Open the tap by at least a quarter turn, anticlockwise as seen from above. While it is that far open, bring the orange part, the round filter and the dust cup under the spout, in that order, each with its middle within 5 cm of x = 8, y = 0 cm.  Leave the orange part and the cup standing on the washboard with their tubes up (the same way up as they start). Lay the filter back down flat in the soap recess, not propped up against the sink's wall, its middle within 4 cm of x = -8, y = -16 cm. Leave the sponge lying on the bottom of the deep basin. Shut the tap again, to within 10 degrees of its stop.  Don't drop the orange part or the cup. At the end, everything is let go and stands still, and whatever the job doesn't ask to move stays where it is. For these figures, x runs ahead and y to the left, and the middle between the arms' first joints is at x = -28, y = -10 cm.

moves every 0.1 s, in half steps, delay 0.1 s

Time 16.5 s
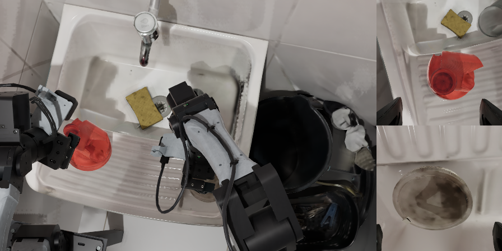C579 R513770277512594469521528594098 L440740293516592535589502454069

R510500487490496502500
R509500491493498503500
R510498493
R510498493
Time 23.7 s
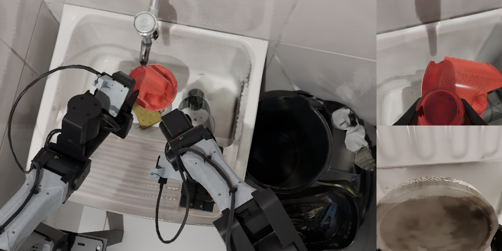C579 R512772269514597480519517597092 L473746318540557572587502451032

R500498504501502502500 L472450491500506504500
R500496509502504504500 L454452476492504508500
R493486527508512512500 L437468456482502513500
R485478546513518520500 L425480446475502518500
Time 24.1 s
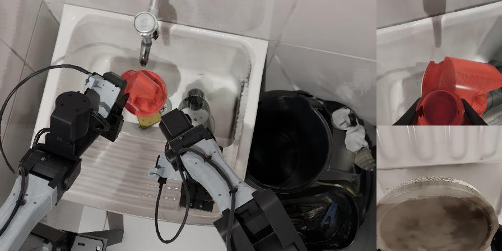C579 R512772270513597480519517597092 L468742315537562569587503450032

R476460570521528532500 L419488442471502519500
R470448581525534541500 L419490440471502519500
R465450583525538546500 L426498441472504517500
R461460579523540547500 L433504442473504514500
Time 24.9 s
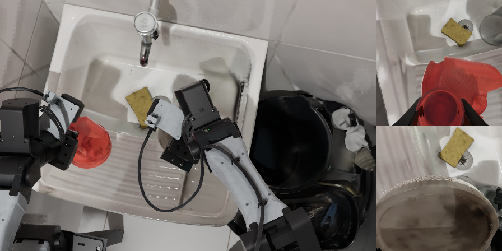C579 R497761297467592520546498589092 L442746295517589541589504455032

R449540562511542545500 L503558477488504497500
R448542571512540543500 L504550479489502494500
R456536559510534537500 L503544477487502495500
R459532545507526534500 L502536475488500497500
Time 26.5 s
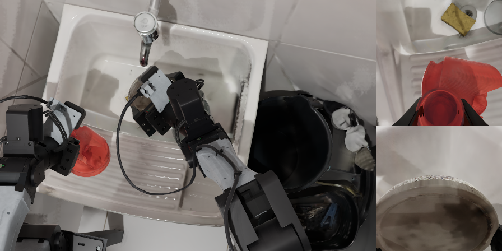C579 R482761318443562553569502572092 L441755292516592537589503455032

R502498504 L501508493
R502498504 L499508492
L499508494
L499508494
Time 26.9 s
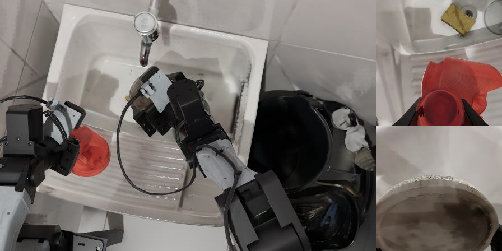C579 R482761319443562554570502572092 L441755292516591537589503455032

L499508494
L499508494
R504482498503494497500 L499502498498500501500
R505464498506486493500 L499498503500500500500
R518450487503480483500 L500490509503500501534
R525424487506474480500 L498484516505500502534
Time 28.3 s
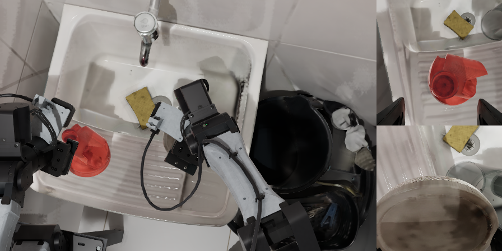C579 R503763292480598507541502591092 L439738291514590541592503462065

R561540427473460449500 L475330548537466494506
R569550414466462447500 L475336546534464493506
R561548427472468458500 L482358543532470492505
R554550439478474466500 L488380538527476492500
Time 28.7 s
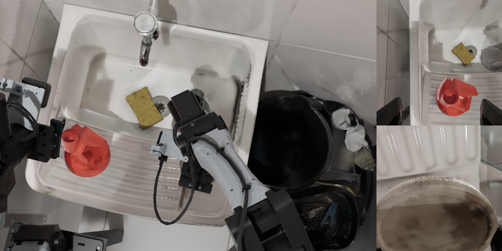C579 R512770279507599488525510596092 L437716297511582556597503477071

R540544462487484480500 L493420523517484495500
R530540478492490488500 L494446516513492499500
R525536487496496491500 L497460508511496500500
R527534486496498491500 L497460508512500501500
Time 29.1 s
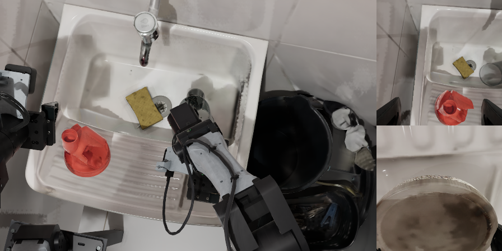C579 R516777274516597482519514597092 L436708300509579560599501485072

R526528489496498491500 L496460506512500501500
R524522489496498491500 L498460505512500503500
R524514489496498491500 L498468505510500502500
R525514487494498492500 L497480503506500504500
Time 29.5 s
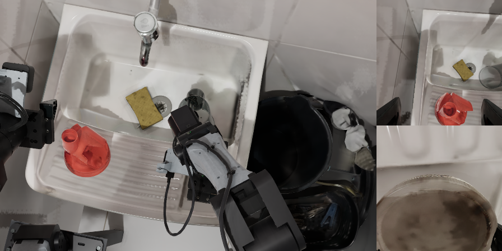C579 R516781274516597483519514597092 L436706301508578562599501486072

R523508492496498491514 L498488501
R522504495496498491507 L500494500
R515488509499498494505
R501466526507500501500
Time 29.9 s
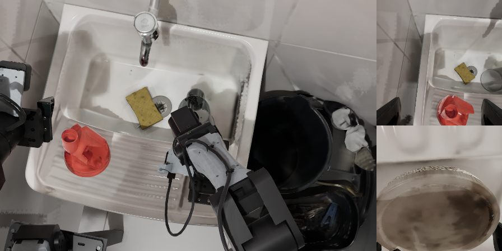C579 R517782274518597483518514597098 L435704301507577564599502486072

R492446532506502504500
R486430537509504505500
R476420539511516510500
R468416541514528516500
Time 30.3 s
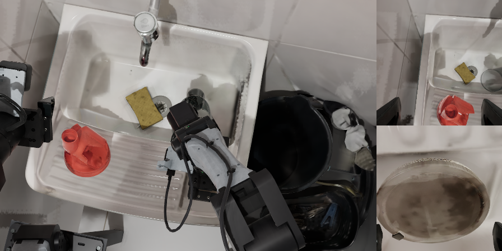C579 R517777275519596482519515597098 L436704301507577564599503486072

R466422550522544521500
R466428557528556525500
R476444546528566523500
R485458535525572522500
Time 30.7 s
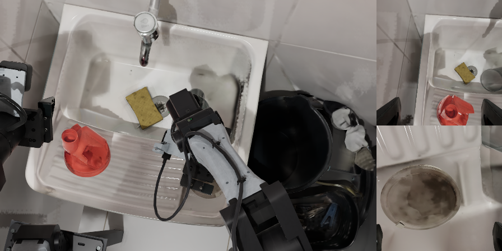C579 R514769282512599488536507593098 L436704301507577564599503486072

R487460534528576523500
R490462533526578524500
R491464539531578521500
R495470544534578518500
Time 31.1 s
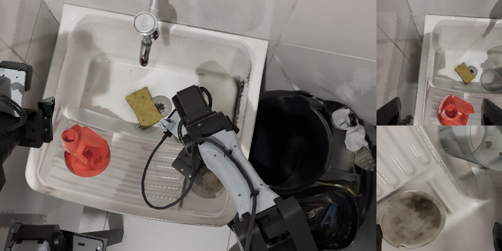C579 R512766289501600504565497576098 L436703301507577564599503486072

R495478542531578517500
R491486539531576517500
R494496540531576517500
R492504536530576517500
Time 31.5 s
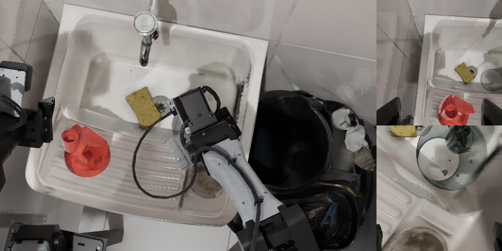C579 R510766296496598521586493550098 L436703301507577564599503486072

R494500536530572517500
R494502536527568516500
R496504526521552513500
R497506519515540509500
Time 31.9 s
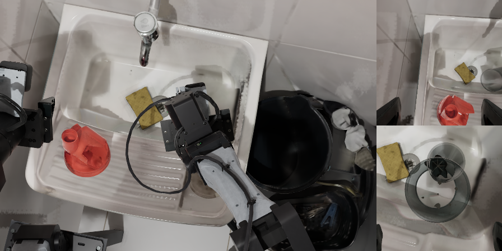C579 R507766304497591541599497514098 L436703301507577564599503486072

R501504508508524503500
R503502501504514500500
R502500499502508499500
hold
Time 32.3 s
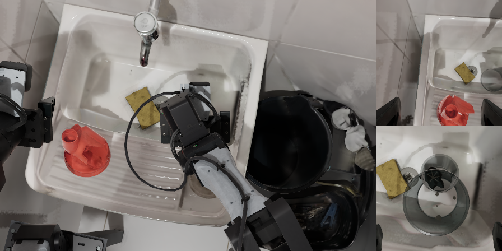C579 R507767306500589546600499502098 L436703301507577564599503486072

hold
hold
hold
hold
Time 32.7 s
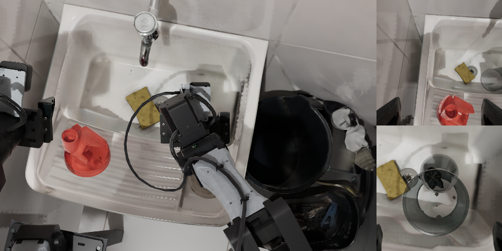C579 R507767306500589546600499500098 L436703301507577564599503486072

hold
hold
R501502502
R501504506
R495506524503498503500
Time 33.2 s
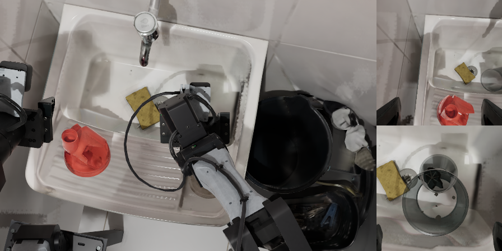C579 R507767306501589546600499500098 L436703301507577564599503486072

R492504541506498504500
R490510546505496506500
R486516548505494506500
R490518546503494507500
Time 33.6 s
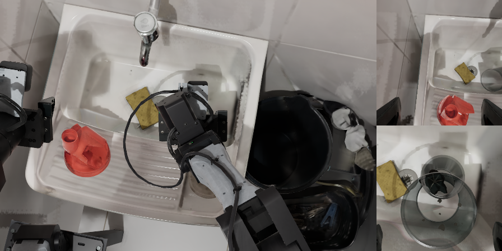C579 R506772308501589546600499500098 L436703301507577564599503486072

R490520542503496507500
R491512539504496509500
R493506538504496509500
R493498534503496507500
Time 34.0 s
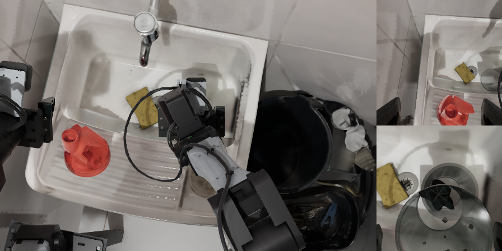C579 R505777311500589546600499501098 L436703301507577564599503486072

R494494531505498506500
R493488529505498506463
R494486527505498506463
R500496511503500503482
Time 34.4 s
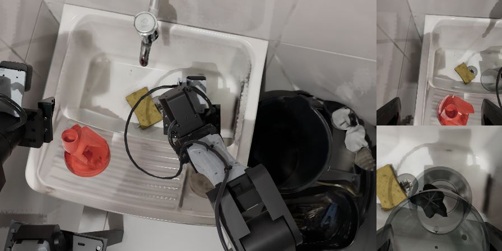C579 R505779312500589546600500501078 L436703301507577564599503486072

R507506497500502500483
R507506497500502500483
R510506498500504500483
R505490511502500504490
R500476524502498505490
R495460528505496506490
R490444531506496508490
R482428534510492509490
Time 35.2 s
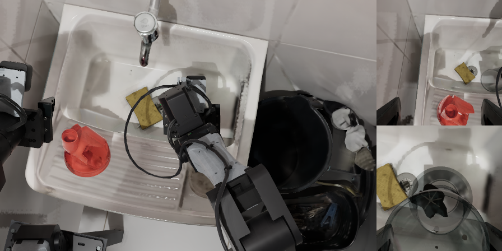C579 R505778312500589545600499501078 L436703301507577564599503486072

R476412535513486510490
R467410524518476512490
R457410512524466515490
R454410510531458517490
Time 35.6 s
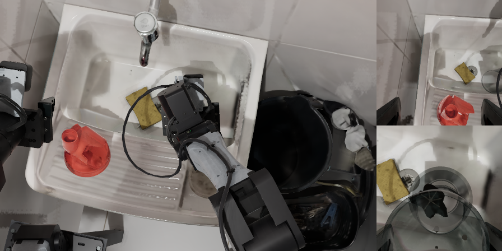C579 R504775312497589545600499507078 L436703301507577564599503486072

R451416498531452515490
R447418495530450513490
R444414497531448515490
R445408500533448516490
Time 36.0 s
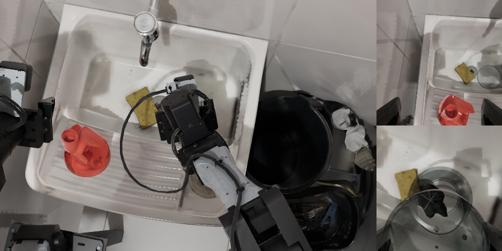C579 R499768311483583553597503526078 L436703301507577564599503486072

R448408501534448518490
R449408499534448518490
R452408500534450518490
R458418499533456514490
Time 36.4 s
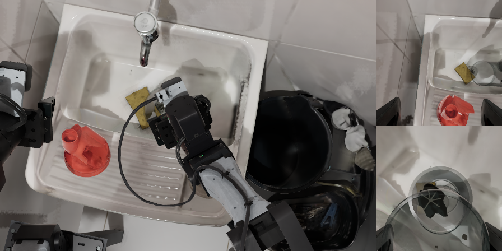C579 R493761310466574558588503547078 L436703301507577564599503486072

R463428501529462511490
R476438504522474510490
R484442509520484511490
R488442512518490512490
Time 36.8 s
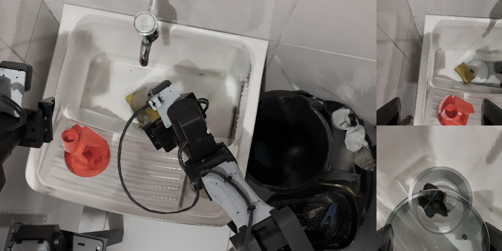C579 R489757309456569558581501559078 L436703301507577564599503486072

R492444512516492511490
R493446510513494510490
R491446510513494510490
R491446510513494510490
R494446511513494510490
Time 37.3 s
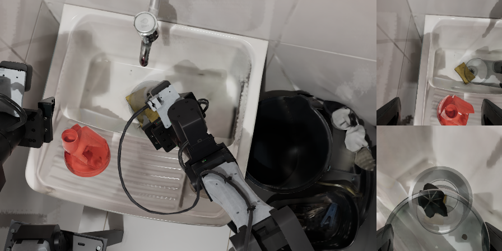C579 R489757309455568558580501560078 L436703301507577564599503486072

R493452510513494510490
R497470508508496508490
R498488505
hold
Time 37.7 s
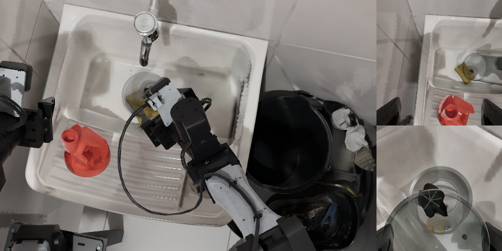C579 R488751310451563561578501562078 L436703301507577564599503486072

hold
hold
hold
R499474512504496500490
R494446520509490500490
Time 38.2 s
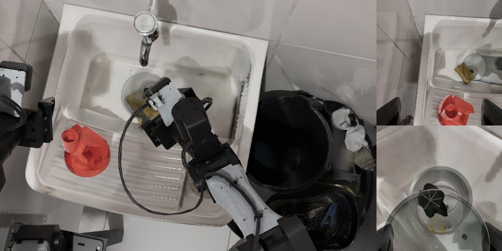C579 R488751310450563560578502563078 L436703301507577564599503486072

R505416522507482497490
R512388523509474496490
R521372517508466492490
R524372509506462489490
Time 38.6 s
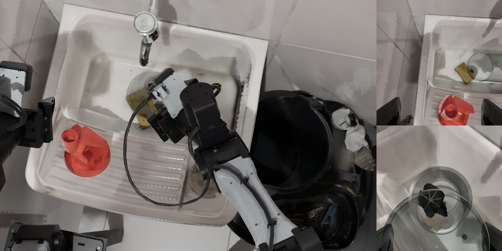C579 R492742312449568554573501568078 L436703301507577564599503486072

R513400494496460486490
R503426483488460488490
R481450462482458488490
R464472448475458489490
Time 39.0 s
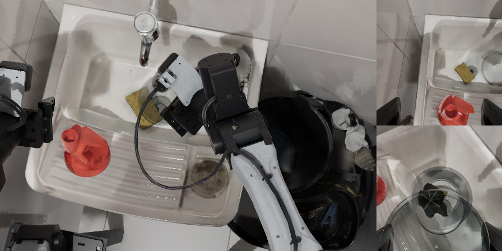C579 R497727310448576538561502579078 L436703301507577564599503486072

R455494443471462489490
R449504444466464489490
R439508446465466489490
R434512451464468492490
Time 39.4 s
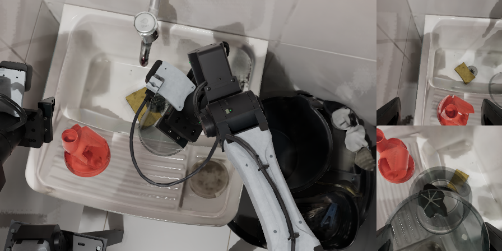C579 R494723301450586515548513587078 L436703301507577564599503486072

R438522455466474493490
R444530457466478493490
R459548461471486493490
R467564464473492494490
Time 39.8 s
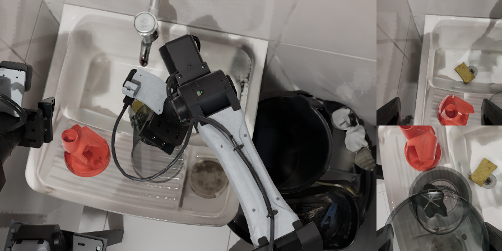C579 R487724295454589496539524589078 L436703301507577564599503486072

R477560469481498497490
R483560471483500497490
R485552472483500497490
R487544475486500498490
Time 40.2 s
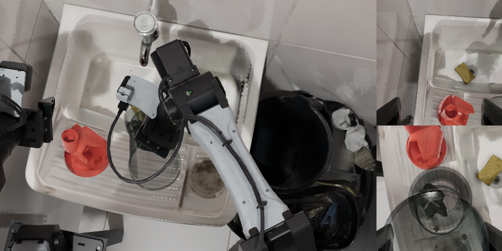C579 R484731293456589491538528588078 L436703301507577564599503486072

R488540477487498499490
R489538476486498498490
R494526481489498500490
R499518487492496501490
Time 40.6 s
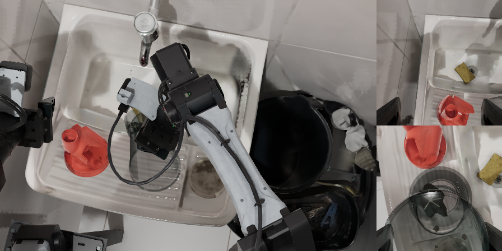C579 R484734293456589491538528588078 L436703301507577564599503486072

R498516486492496501490
R495516485492496501490
R495516483491498500490
R496516482491498500490
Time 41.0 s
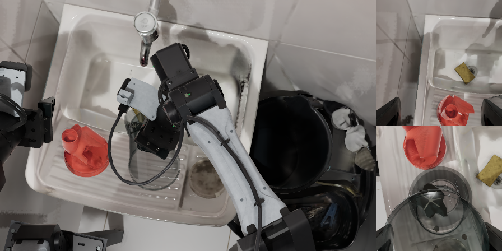C579 R484734293455589491537527589078 L436703301507577564599503486072

R496516482489498500490
R496514482489498500490
R496512486492498501490
R497510488494498501490
R499510492
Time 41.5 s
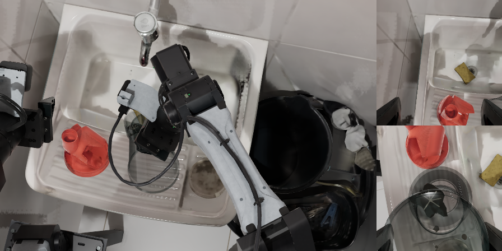C579 R484735292455589489537529588078 L436703301507577564599503486072

R500506496
R501506497
R501506497
R501506497
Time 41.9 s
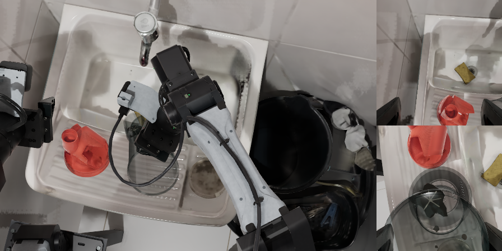C579 R484735292454588488536530588078 L436703301507577564599503486072

R499506498
R500504500
R500504500
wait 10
R500502500500498500522
R501502502503498501522
R503498503504498500515 L497500499
R506486504508498503500 L496500500499498498500
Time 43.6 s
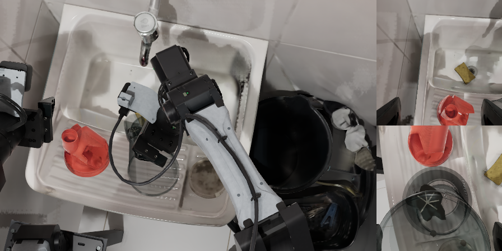C579 R484737291455588486536532588098 L436703301507577564599503486072

R515480500507500501500 L503496503504490498500
R526476495504500500500 L510492507509482500500
R545466489 L538478516517472499500
R563456489508500503500 L554470524521460497500
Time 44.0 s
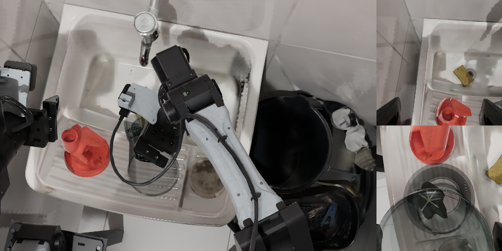C579 R485737290456588484535533588098 L439702302507574567599504486072

R590446491516504497500 L577466531524450496500
R608442487521506493500 L587456538532440492500
R627442481526514489500 L588454544535436495500
R639448478528522483500 L581458545538434496500
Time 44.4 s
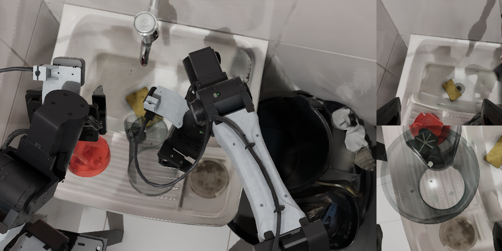C579 R498732288456589486539533586098 L460697305501567574600504495072

R647454472529530481500 L575464554538434496500
R649456471530536480500 L573470560538438496500
R647458467530538480500 L571476565536440497500
R644460464529538481500 L571482565536446497500
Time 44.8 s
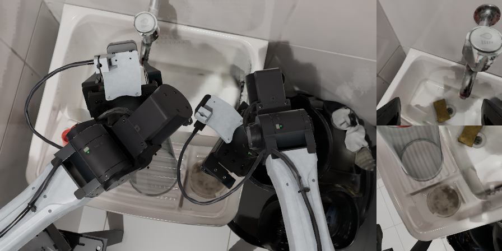C579 R520726283460592504556521580098 L477694313480557579598506520072

R633462469529536481500 L558486557531456497500
R624464473527534481500 L545490546526464499500
R596474479521526484500 L523490527520476500500
R574484480514520487500 L513492518517484499500
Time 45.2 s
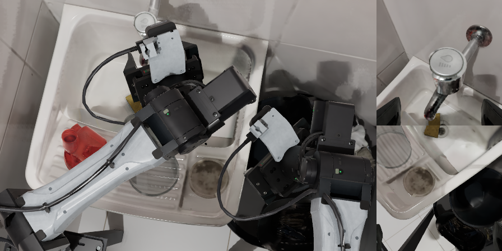C579 R540720279468592523573508567098 L488694321463550579592507539072

R544492485509512490500 L501494508512490501500
R526496489505506491500 L501494506508494503500
R515494489505502491500 L502500505506496504500
R515494489505502491500 L502504505504496505500
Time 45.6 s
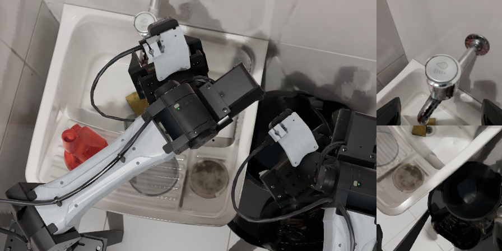C579 R546719278471592527577506563098 L488693321461547579590504543072

R515494489505504491500 L502506505504496505500
R515494489505504491500 L502504505504498505500
R511494491503502492500
R508496494502502495500
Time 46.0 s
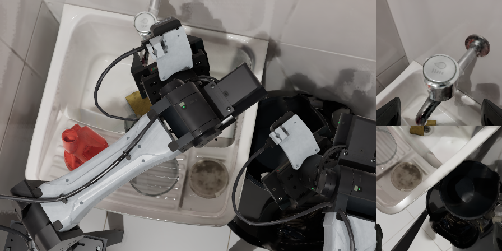C579 R547718277473592529578503563098 L489693322459545579590505544072

R505500498
hold
hold
L500504500
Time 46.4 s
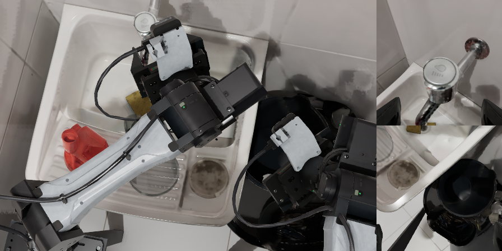C579 R548718277475592529578501562098 L488693322458544580590504544072

L499504498
L499504498
L499504498
L497504499
L497504499
L497504499
